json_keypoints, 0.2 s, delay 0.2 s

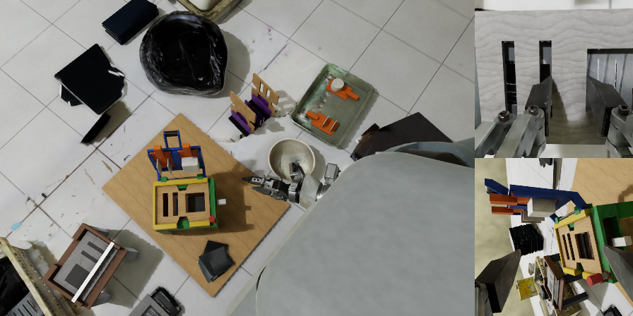R 243 -136 303, 83 38 -40, -37 -17 -91, 78. L 221 410 47, 27 1 -96, 3 -100 0, 30. Camera 123 51 1200, 21 -23 -95, -75 -67 0
{"right": {"points": [142.8, -181.5, 351.9, 260.6, -127.6, 348.0, 224.6, -144.0, 258.7]}, "left": {"points": [188.5, 408.7, 162.6, 221.8, 384.7, 47.0, 220.5, 434.7, 47.1]}}

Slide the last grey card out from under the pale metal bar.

{"right": {"points": [142.8, -181.6, 351.9, 260.6, -127.8, 348.1, 224.5, -144.2, 258.5]}, "left": {"points": [189.8, 408.5, 162.8, 223.5, 377.3, 47.3, 221.3, 442.2, 47.4]}}
